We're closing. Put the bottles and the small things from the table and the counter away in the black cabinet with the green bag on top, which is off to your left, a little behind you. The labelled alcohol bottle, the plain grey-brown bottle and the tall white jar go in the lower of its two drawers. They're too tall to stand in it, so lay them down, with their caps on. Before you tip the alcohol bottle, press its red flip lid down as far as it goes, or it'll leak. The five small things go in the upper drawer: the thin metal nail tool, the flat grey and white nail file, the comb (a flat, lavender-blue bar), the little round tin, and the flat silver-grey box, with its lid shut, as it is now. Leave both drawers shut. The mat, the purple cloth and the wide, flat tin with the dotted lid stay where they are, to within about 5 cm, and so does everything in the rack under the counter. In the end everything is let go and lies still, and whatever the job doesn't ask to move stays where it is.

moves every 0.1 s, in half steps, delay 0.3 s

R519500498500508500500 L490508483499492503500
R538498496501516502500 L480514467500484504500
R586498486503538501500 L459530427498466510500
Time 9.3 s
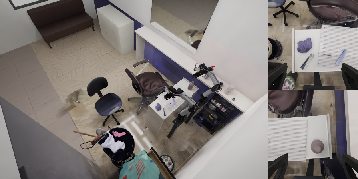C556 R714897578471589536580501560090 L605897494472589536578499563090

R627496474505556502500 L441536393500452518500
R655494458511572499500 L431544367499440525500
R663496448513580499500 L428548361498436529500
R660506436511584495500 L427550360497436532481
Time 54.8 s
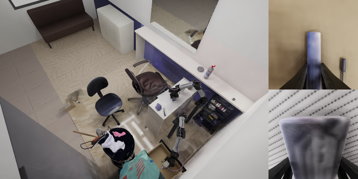C556 R647970530499600500599501511066 L595996310467589470434501575021

hold
hold
hold
hold
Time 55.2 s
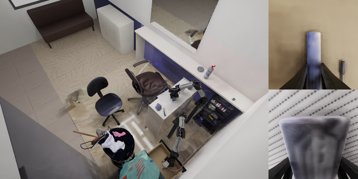C556 R647970530499600500599501511066 L594996310466589469434500575021

hold
R500498500500500500516 L500496500500500500516
R500496500500500500516 L500494500500500500516
R500486500500500500514 L498482496500500500514
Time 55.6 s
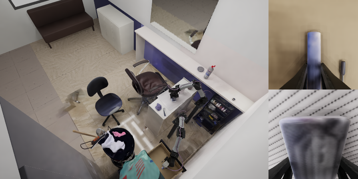C556 R647970530499600500599501511066 L594996310466589469434500575021

R500474500 L499472494
R502448499 L500442496
R504426500 L502416499
R519388502498502501500 L500380529502504495500
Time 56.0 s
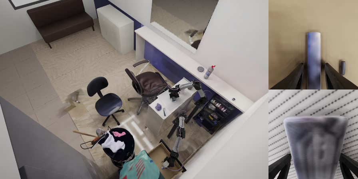C556 R647970530499600500599501511081 L594996310466589470434500575035

R531354505495504503500 L495338546501508493500
R563332512491508504500 L476324584501516488500
R592330521486512504500 L461340615502522481500
R630354532483516501479 L456384651508528474540
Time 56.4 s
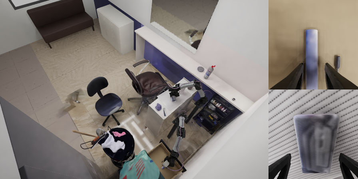C556 R647961530500600500599500511081 L595991313467591473434498575035

R649376536480518500479 L458422670512532470540
R666410539478522501489 L471444677513534467536
R674434537480524500500 L480446673510534469516
R676456536483526501500 L490440671506534471509
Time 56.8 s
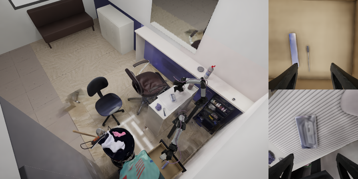C556 R658935536493600498600507502066 L585969330469593478443500582064

R672468536486526504500 L491436668502534472500
R671484535491530504500 L499438671500536476500
R672494532495532504500 L506442672500538476500
R671506526499534503500 L517448673499538478500
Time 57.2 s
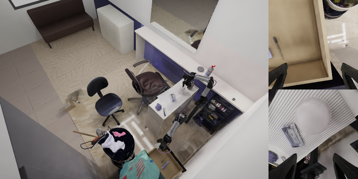C556 R685924547491599493598508483060 L578964359479597491461500592089

R669510522503536501500 L522448669497538479500
R668514514505538496500 L532452671497538484500
R667516508507538492500 L537454668498538486500
R668514496507538486500 L548458668497538488500
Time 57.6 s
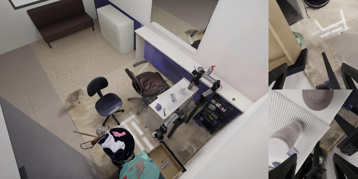C556 R714922556488599496590509457060 L574958388486599496483502599089

R669510489505538482500 L555462664496538491500
R669502478501538479500 L563466663497540493500
R668498467499538478500 L568470658496540497500
R667490455495536480500 L574474653498540501500
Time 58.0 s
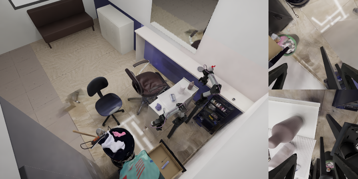C556 R747923559493600504568507428060 L576952421490600499512502599089

R667482450494534483500 L580480650502542504500
R663476443495532485500 L583484649503544507500
R659474434495532485500 L585488648507544510500
R655472425496530486500 L587492647512546512500
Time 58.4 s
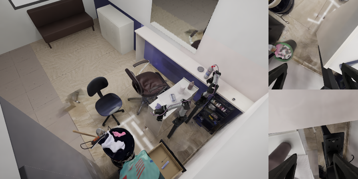C556 R775922553503600502543500410060 L585949450489599503539502592089

R654472419497528488500 L586496645516546515500
R650478410499526489500 L587500643518546516500
R644482401502526490500 L591502641521548517500
R635486392505524491500 L594504635523548516500
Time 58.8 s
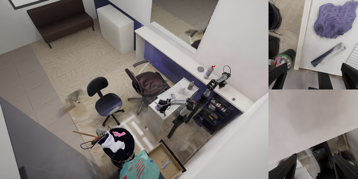C556 R798918542508600497521496402060 L598948473487599509563500578089

R631488388506524490500 L597506631526548517500
R618496385508520489500 L606508622527546514500
R610502386510518489500 L613508617527546516500
R583504413511512490500 L617508604528544513500
